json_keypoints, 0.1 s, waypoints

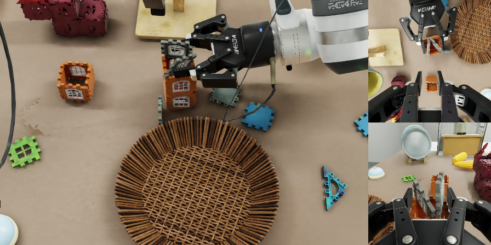R 555 35 119, -13 98 -18, 99 13 0, 54. L 567 63 248, 0 0 -100, -100 5 0, 29. Camera -7 2 867, 50 2 -86, 4 -100 0
{"right": {"points": [570.4, -82.1, 140.0, 518.5, 30.3, 119.1, 591.6, 39.8, 118.8]}, "left": {"points": [566.8, 63.2, 368.2, 542.7, 64.1, 248.1, 591.8, 61.7, 248.3]}}

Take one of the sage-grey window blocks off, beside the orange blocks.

{"right": {"points": [571.1, -82.0, 139.7, 518.7, 30.3, 118.9, 592.3, 40.1, 118.8]}, "left": {"points": [566.1, 56.5, 354.1, 544.2, 57.2, 234.1, 588.3, 54.8, 234.2]}}
